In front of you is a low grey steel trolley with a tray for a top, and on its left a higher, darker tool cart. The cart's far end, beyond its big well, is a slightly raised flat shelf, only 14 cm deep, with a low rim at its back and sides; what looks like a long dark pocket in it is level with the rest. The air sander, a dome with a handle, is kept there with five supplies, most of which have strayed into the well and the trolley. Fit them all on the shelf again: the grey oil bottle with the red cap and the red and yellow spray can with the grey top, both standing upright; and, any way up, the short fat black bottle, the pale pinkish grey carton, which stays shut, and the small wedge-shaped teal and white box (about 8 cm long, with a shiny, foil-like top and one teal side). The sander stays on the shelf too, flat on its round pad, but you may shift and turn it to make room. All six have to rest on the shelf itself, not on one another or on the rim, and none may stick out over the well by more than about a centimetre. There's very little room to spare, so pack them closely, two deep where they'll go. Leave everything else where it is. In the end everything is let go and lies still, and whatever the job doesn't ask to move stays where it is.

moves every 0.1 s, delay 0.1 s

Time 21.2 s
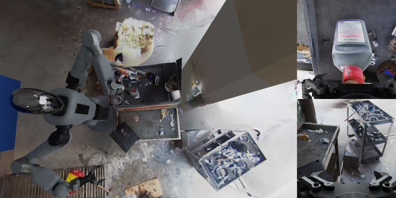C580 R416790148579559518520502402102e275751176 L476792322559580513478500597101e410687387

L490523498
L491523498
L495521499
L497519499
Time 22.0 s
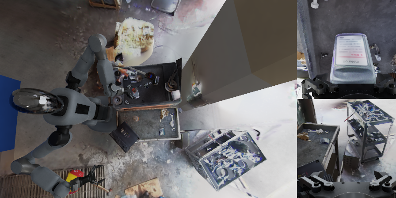C580 R416790148579559518520502402102e275751176 L474806322559580513478500598101e418692383

L503502500500500501460
L502501500500500501460
L502500499500500500460
L501500500500500500460
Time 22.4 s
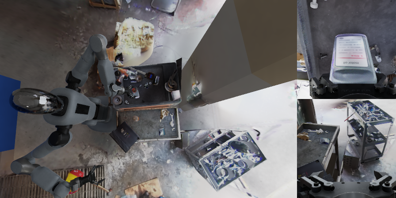C580 R416790148579559518520502402102e275751176 L474806322558580513478500598084e419693384

L501500500500500500460
L501500500500500500460
L508487498
L514473496500501500490
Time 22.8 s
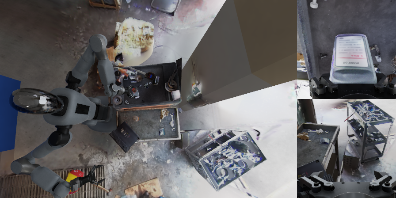C580 R416790148579559518520502402102e275751176 L474806322557581513478499598084e418693384

L514476495
L509487496
L501498499
L501498499
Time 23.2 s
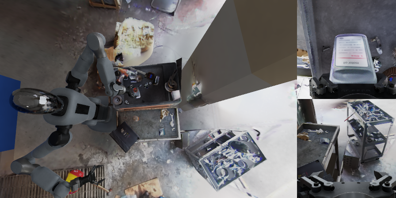C580 R416790148579559518520502402102e275751176 L477800321557581513479499598084e416691385

L501497499
L501497499
L501498499
L501498499
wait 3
